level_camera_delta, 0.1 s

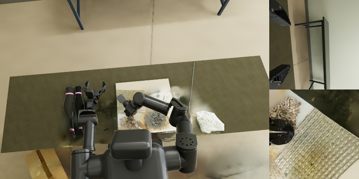R -48 1371 255, 0 100 0, 76 0 65, 0. L -316 1273 499, 3 28 96, 100 2 -4, 105. Camera 1411, -1 95 32, 100 2 0

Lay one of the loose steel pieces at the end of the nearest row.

R495500491500500500500
